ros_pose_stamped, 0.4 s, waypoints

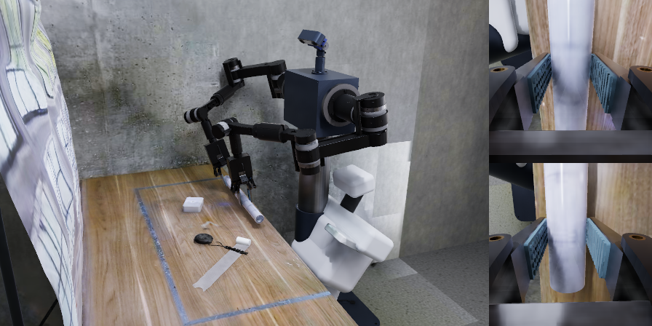R 328 -231 53, -30 21 -93, 95 -1 -30, 36. L 328 -2 55, -16 0 -99, 99 -1 -16, 37. Camera 932 1684 880, -31 -88 -34, -94 34 0
right_pose: {position: {x: 0.3278, y: -0.2310, z: 0.0535}, orientation: {x: -0.708, y: -0.681, z: 0.036, w: 0.181}}
right_gripper: {position: 0.0358}
left_pose: {position: {x: 0.3282, y: -0.0024, z: 0.0552}, orientation: {x: -0.707, y: -0.703, z: 0.055, w: 0.056}}
left_gripper: {position: 0.0366}

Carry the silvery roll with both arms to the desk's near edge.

right_pose: {position: {x: 0.3248, y: -0.2322, z: 0.0351}, orientation: {x: -0.706, y: -0.684, z: 0.035, w: 0.180}}
right_gripper: {position: 0.0302}
left_pose: {position: {x: 0.3252, y: -0.0042, z: 0.0366}, orientation: {x: -0.708, y: -0.702, z: 0.054, w: 0.056}}
left_gripper: {position: 0.0309}
